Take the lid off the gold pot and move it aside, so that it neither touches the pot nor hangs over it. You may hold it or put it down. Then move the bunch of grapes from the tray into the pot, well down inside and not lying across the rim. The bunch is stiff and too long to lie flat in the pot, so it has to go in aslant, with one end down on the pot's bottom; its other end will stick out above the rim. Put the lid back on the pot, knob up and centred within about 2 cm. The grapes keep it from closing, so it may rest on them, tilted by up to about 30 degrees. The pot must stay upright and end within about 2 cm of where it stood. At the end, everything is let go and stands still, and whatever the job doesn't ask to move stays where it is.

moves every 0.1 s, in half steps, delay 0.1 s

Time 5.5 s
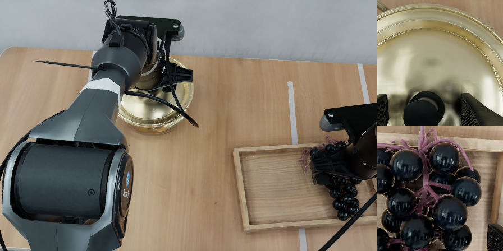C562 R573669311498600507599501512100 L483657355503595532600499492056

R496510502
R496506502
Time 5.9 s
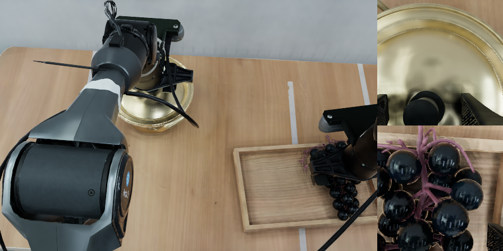C562 R573670311498600507599501512100 L483657355503595532600499492056

R494504500
R496504500
R496504500
R496504500
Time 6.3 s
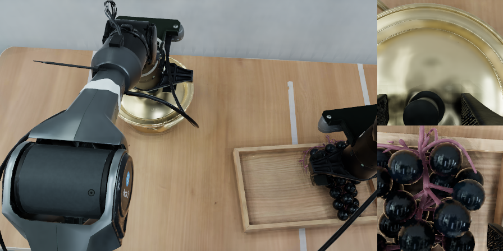C562 R572670311498600507599501512100 L483657355503595532600499492056

R496502500
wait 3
R498502500500500500493 L500500500500500500493
R498502502500500500493 L500500500500500500493
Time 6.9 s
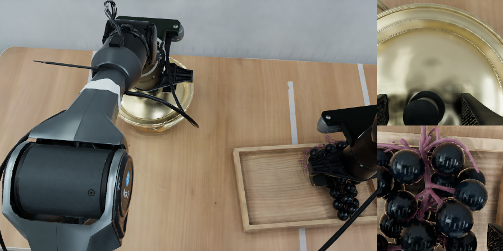C562 R572670311498600507599501512098 L483657355503595532600499492055

R500500502500500500486 L500500500500500500486
R500500502500500500486 L500500500500500500486
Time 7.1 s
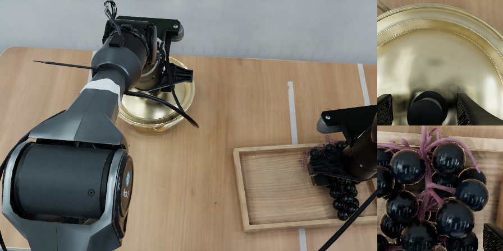C562 R572670311498600507599501512091 L483657355503595532600499492047

R500500502500500500486 L500500500500500500486
R500500502500500500486 L500500498500500500486
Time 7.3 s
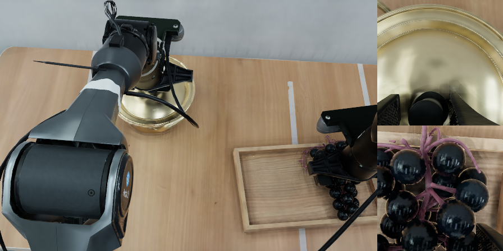C562 R572670311498600507599501512080 L483657355503595532600500492036

R500500502500500500486 L500500498498500500486
R500500502500500500486 L500500498498500500486
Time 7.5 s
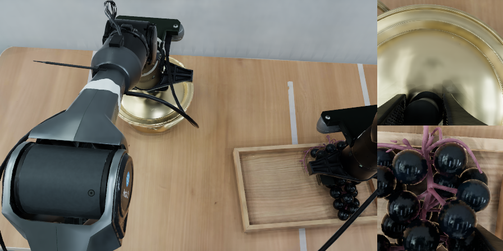C562 R572670311498600507599501512070 L483657355503595532600500492027

R500500502500500500486 L500500498498500500486
R500500500500500500486 L500500498498500500493
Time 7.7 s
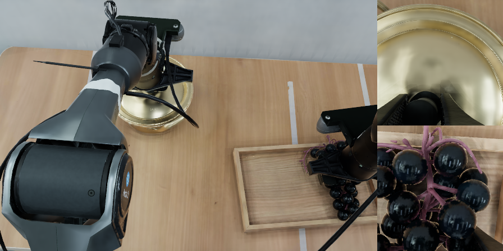C562 R572670311498600507599501512066 L483657355503595532600500492026

R500500500500500500493 L500500498498500500493
R500500500500500500493 L500500498498500500493
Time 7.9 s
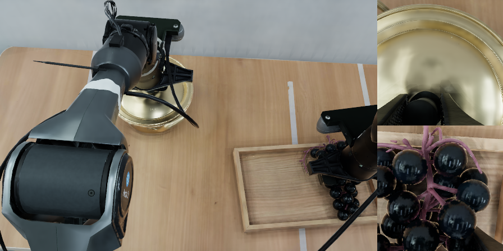C562 R572670311498600507599501512065 L483657355503595532600500492026

R500500500500500500493 L500472498
L500444498
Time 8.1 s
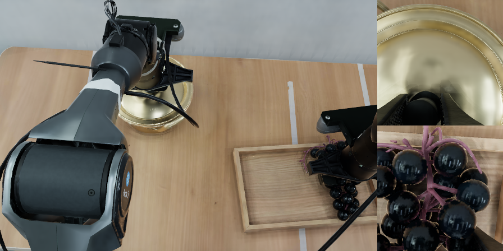C562 R572670311498600507599501512065 L483657355503595532600500492026

R498462502 L466426495502494500490
R498426502 L433416493504486500490
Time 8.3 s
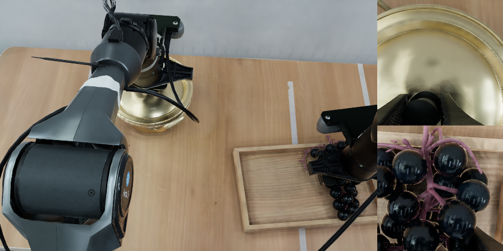C562 R572670311498600507599501512065 L483654354502596529600500492026

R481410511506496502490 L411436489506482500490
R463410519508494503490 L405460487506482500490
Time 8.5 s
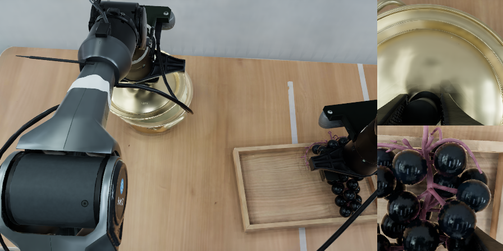C562 R572665312498600507599501512065 L477648353501595530600500497023

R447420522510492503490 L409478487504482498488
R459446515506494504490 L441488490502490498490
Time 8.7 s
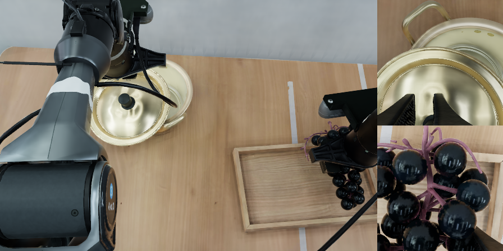C562 R569658314498600509599501514065 L469645353499595531600500502014

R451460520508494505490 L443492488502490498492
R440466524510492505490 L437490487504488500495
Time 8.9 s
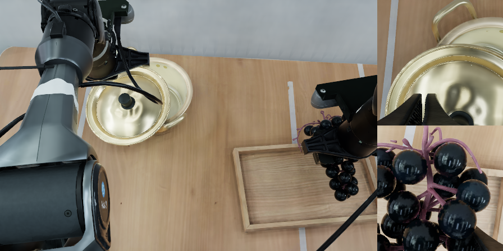C562 R565654316497599511599501517065 L463645352498595530600500506003

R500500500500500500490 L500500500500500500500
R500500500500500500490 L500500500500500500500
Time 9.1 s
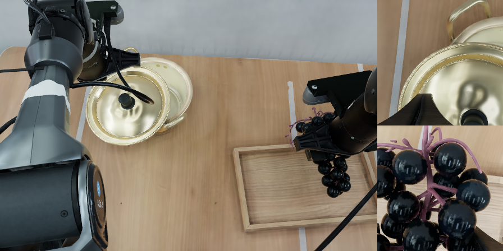C562 R561653317495599512598502519065 L459645351497595530600500509000

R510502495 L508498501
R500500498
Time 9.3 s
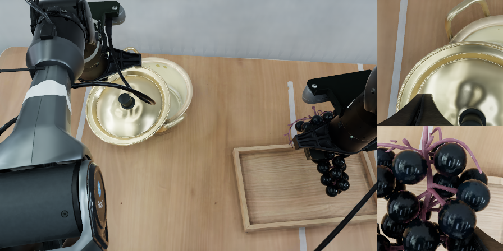C562 R562653317495599512598503517065 L461645351498595530600500508000

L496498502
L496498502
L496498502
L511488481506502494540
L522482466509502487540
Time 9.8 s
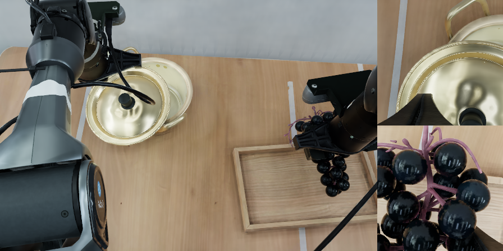C562 R562653317495599512598503517065 L461645350498596530600500508005

L529476458513504483540
L520478476513502487525
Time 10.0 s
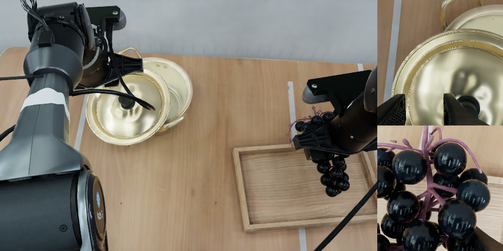C562 R562653317495599512598503517065 L463645347501595530600496507037

L517480483513502489512
L515482485511502491500
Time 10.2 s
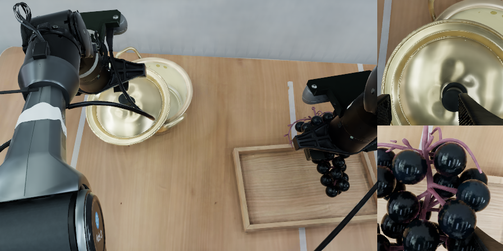C562 R562653317495599512598503517065 L465644344505595532600492506053

L515482483511502491500
L513482485511502491500
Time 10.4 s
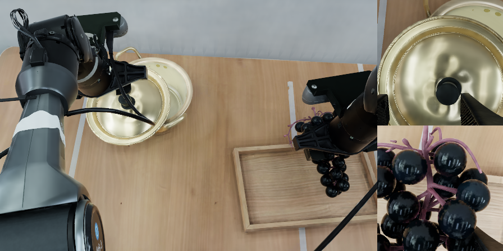C562 R562654317495599512598503517065 L466643342508594533599490506055

L511482489512502493500
L509484491510500493500
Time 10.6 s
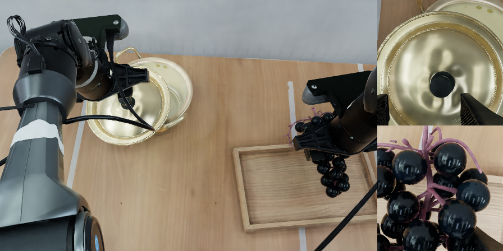C562 R562654317495599512598503518065 L467642341510593535599487505055

L507484491510500495500
L507486491510500495500
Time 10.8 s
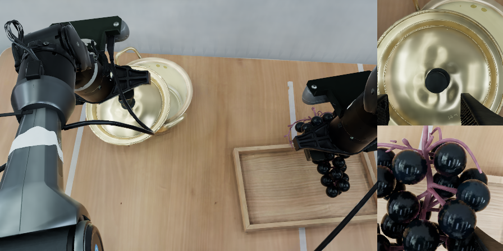C562 R562654317495599512598503518065 L468641340512593536599486504055

L506488494508500495500
L504488498508500497500
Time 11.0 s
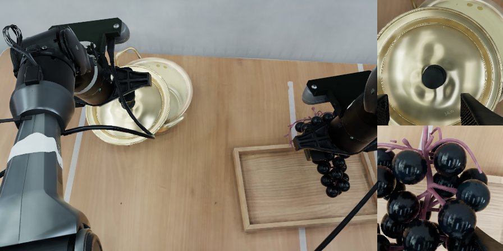C562 R562653317495599512598503518065 L469641339513592536599485504055

L500490502506500498500
L498492502506500500500
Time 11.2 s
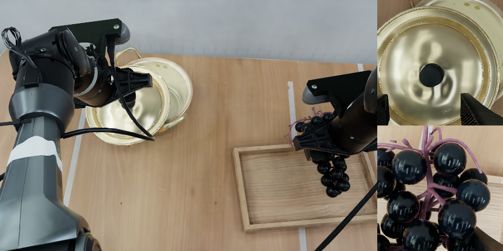C562 R562653317495599512598503518065 L469641338514592537599484503055

L498492504506498500500
L498492504
